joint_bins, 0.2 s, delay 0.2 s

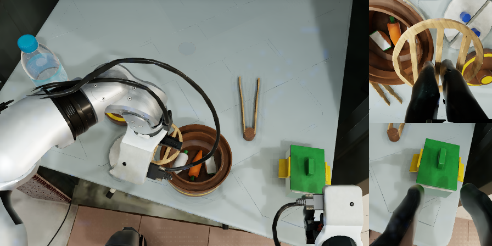R joints 29 -64 -32 -46 81 55 -25, 237 -250 115, 79 -3 -62, 7 -99 14, 34. L joints -101 34 -94 28 8 -56 -60, 311 41 136, 14 -2 -99, 23 97 1, 4. Camera 88 -32 681, 43 5 -90, 11 -99 0

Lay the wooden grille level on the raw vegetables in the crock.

128 128 128 128 128 128 128 124 128 115 130 139 132 125 131 0
